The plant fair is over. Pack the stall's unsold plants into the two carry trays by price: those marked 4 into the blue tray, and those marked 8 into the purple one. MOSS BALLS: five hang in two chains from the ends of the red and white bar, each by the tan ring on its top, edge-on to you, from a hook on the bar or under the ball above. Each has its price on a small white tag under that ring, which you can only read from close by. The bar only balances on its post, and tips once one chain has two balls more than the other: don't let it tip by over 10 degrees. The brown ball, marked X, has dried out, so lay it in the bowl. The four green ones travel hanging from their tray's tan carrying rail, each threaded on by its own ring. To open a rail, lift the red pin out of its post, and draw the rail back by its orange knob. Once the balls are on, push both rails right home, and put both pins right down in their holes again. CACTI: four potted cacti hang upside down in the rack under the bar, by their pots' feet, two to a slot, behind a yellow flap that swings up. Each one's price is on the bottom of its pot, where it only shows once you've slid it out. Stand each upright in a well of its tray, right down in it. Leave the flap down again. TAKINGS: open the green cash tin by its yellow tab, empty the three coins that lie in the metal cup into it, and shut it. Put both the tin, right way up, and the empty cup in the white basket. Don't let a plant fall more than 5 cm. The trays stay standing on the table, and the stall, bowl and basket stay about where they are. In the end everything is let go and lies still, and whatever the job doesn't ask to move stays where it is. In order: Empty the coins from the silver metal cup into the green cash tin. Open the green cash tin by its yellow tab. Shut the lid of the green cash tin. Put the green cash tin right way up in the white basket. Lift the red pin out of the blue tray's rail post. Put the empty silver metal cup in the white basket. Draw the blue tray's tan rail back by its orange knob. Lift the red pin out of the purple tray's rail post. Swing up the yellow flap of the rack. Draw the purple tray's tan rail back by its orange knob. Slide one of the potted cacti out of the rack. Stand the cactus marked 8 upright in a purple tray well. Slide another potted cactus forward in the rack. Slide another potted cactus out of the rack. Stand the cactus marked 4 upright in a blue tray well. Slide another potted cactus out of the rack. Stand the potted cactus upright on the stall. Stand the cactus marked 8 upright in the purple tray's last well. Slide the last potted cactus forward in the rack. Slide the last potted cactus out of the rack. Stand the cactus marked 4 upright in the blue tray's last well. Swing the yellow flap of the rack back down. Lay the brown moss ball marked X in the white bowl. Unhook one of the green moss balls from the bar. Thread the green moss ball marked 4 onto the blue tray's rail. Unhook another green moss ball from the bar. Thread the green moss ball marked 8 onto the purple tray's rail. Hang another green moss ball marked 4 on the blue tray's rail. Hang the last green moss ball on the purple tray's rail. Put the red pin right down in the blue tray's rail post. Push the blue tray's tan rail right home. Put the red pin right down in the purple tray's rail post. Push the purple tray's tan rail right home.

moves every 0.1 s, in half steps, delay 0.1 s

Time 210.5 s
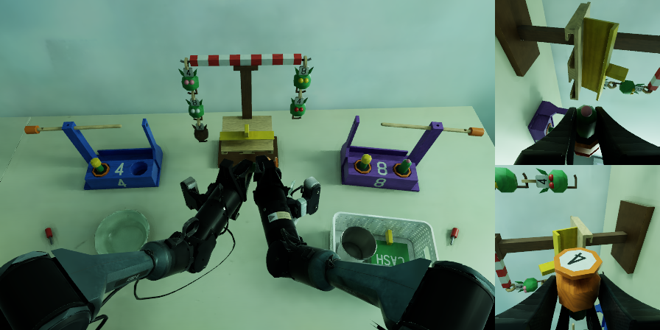C555 R506644351482520596501598480042 L498644352546515588496402519021

R500500500500500500522
R499500498500500500514
hold
hold
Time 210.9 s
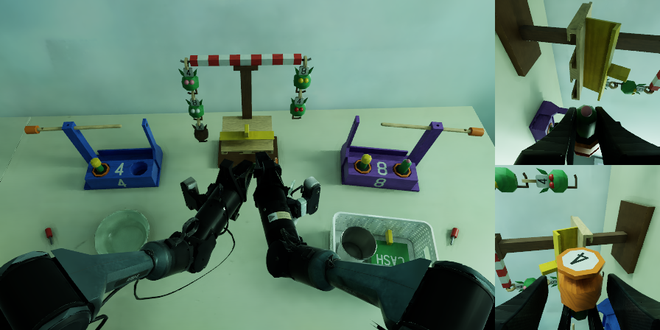C555 R506644351481520596501598480063 L498644352546516588496402519021

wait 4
R505498479
R509494461
R511496453
R513504468
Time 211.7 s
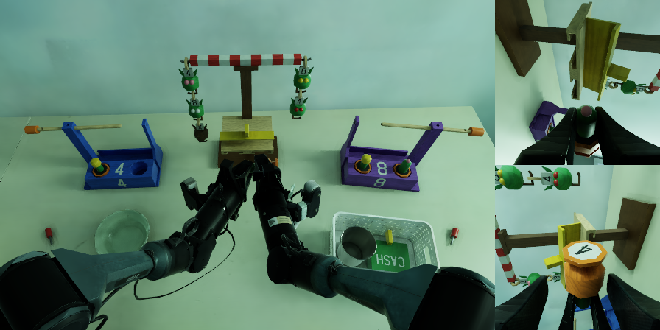C555 R505642348480519596501598481063 L498644352546515588496402519021

R514506475
R512506476
R514506475
R513506477
